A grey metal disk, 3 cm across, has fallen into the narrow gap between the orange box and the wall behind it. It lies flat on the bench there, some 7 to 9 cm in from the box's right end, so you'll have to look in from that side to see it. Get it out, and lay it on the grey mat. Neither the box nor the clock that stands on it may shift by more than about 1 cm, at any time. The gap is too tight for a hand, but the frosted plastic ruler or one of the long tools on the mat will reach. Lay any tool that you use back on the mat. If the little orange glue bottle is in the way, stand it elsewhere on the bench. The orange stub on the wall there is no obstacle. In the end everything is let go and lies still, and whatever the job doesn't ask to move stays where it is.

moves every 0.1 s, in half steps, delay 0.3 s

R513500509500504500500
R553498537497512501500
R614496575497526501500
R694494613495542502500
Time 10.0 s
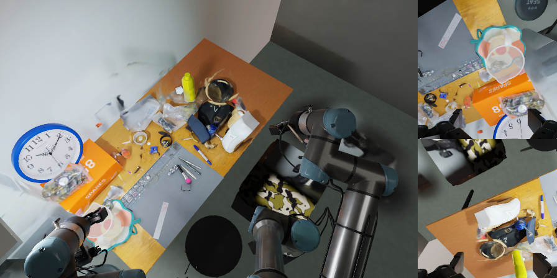C565 R567710361481586546410503457087 L402716280479589541409499458087

R776498637494556503500
R738498611496548503500
R796506604495556504500
R724506570496542503500
R786516560495550504500
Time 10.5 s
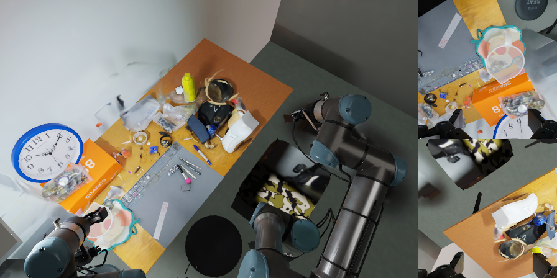C565 R591709376488587547403501474087 L402716280479589541409499458087

R722514539496538503500
R786524526495548504500
R720520513496538503500
R770530495496544503500
R707524491498534504500
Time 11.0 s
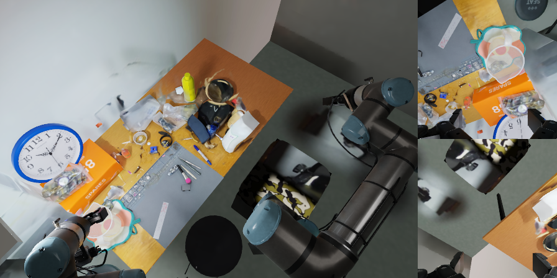C565 R628711386498588547400499498087 L402716280479589541409499458087

R737532473498538504500
R735534460498538504500
R704530457498534504500
R649522467499524502500
R594514478499516502500
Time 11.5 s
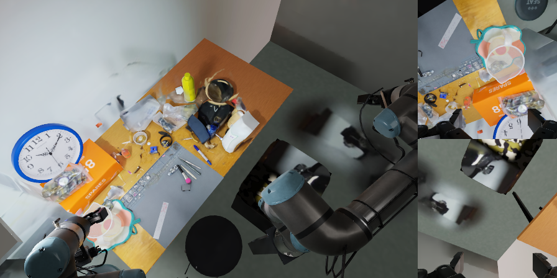C565 R664715385506589545402497518087 L402716280479589541409499458087

R550508486500508500500
R526504494
R514500496
R508500498
R503498499
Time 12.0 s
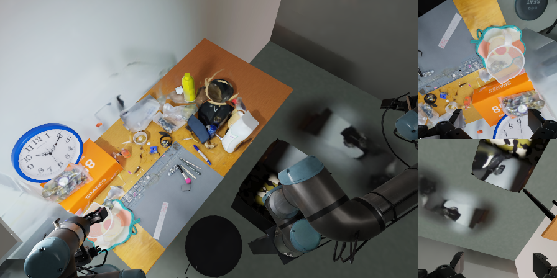C565 R681718381509589544404496528087 L402716280479589541409499458087

R502498501
hold
hold
L499500502
L498498508499504502500
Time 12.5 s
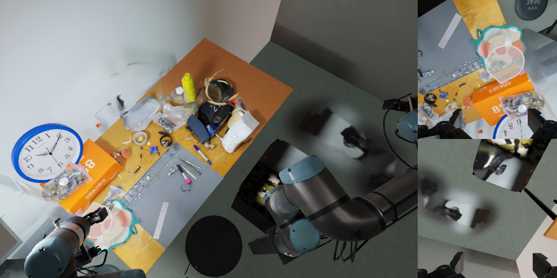C565 R683718381510589544404496529087 L402716280479589541409498458087

L495496518497508505500
L490494531495514509500
L484490546492520514500
L480488562491528518500
L476488575489534521500
L472490590485540524500
L468492603483546527500
L464496614479550530500
